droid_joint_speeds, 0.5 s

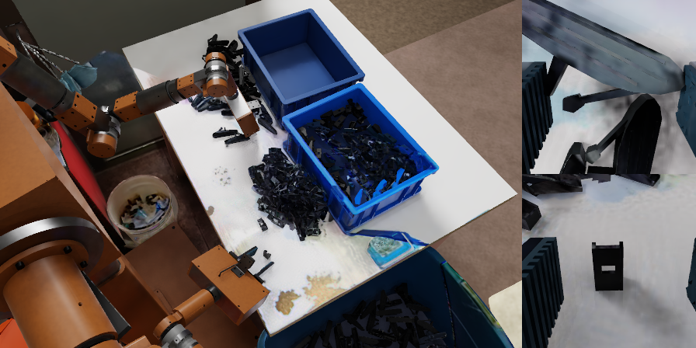R joints 64 -90 -99 -118 -5 32 2, 318 -205 48, 86 11 -50, 13 -99 0, 44. L joints -114 -108 122 -86 7 101 -20, 544 131 37, 24 -6 -97, -24 -97 -1, 46. Camera 113 -465 988, 32 40 -86, 78 -63 0

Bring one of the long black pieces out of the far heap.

[0.00, 0.00, 0.00, 0.00, 0.00, 0.00, 0.00, 0.50, -0.02, -0.01, 0.00, -0.04, 0.00, 0.06, 0.00, 0.66]
